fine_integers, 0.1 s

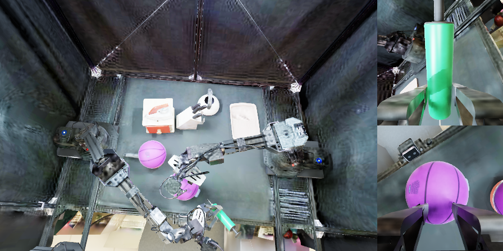R -165 12 167, -24 11 -97, 53 85 -3, 33. L -282 -131 177, 40 -81 -43, -64 9 -77, 24. Camera -296 0 1042, 39 1 -92, 8 -100 2
-16529,1173,16658,-8031,-27668,-603,3272,-28237,-13101,17745,12683,-22798,16471,2412

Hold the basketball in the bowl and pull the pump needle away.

-16811,-2133,19796,-6655,-27408,-1736,5828,-26924,-14122,18754,11867,-22459,17073,0
